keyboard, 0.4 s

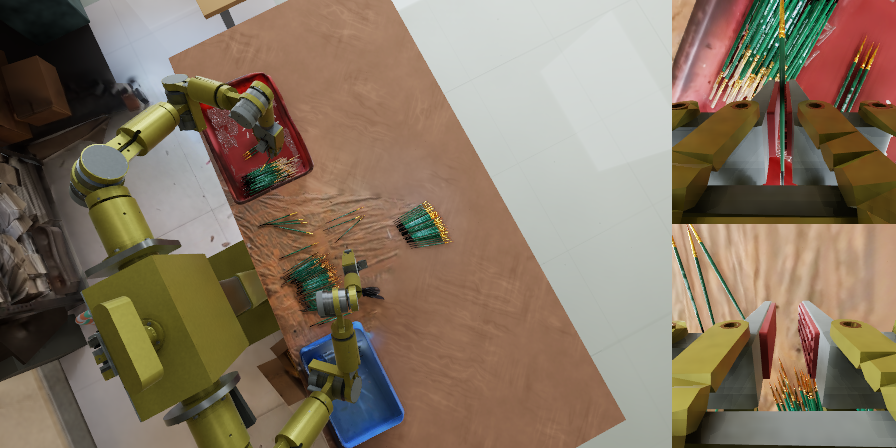R 50 1213 -20, 2 96 30, 23 28 -93, 16. L -227 1169 341, -11 98 -17, -83 0 56, 4. Camera 1287, 0 100 8, 100 0 0

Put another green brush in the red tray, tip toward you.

R> d2 f3 w23 q6 l5 z2 L> a15 w10 e7 x4
